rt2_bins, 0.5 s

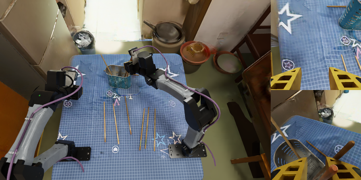R 447 0 203, 69 58 -44, 55 -81 -20, 20. L 284 267 207, 60 -9 -80, -15 -99 0, 33. Camera -110 -19 920, 47 -2 -88, -3 -100 1

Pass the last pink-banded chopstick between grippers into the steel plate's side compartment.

0 128 128 128 129 127 128 201 128 128 128 128 128 128 163
